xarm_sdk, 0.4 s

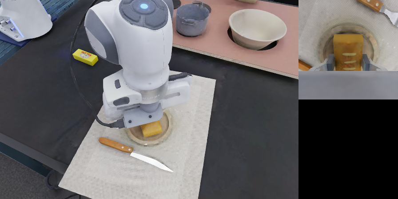R 613 -222 40, 0 0 -100, 77 63 0, 48. Camera 727 -454 481, -25 53 -81, 92 40 -2
arm.set_servo_cartesian([612.6, -222.0, 39.6, -179.8, -0.1, 129.2])
arm.set_gripper_position(513)

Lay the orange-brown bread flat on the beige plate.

arm.set_servo_cartesian([615.3, -221.9, 31.3, -179.9, 0.1, 129.6])
arm.set_gripper_position(311)
